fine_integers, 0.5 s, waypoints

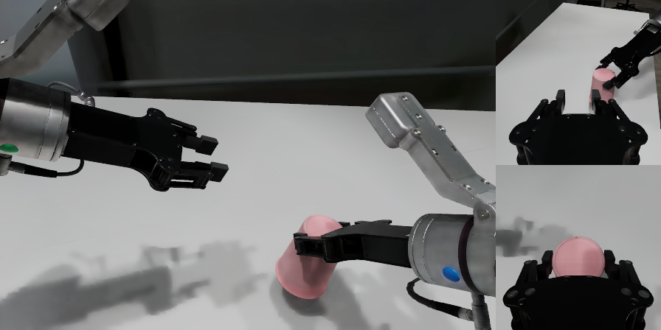R 429 -84 119, 58 43 -69, 40 -89 -22, 55. L 458 46 212, 24 -85 -47, -96 -27 0, 32. Camera 174 29 483, 71 -6 -70, -4 -100 5
42852,-8389,11897,-25697,-4230,-9841,5452,45764,4560,21191,18061,-13665,10818,3222

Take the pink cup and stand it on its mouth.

41667,-7390,9313,-26935,-5927,-11024,4819,45744,4562,21180,18076,-13649,10813,3278
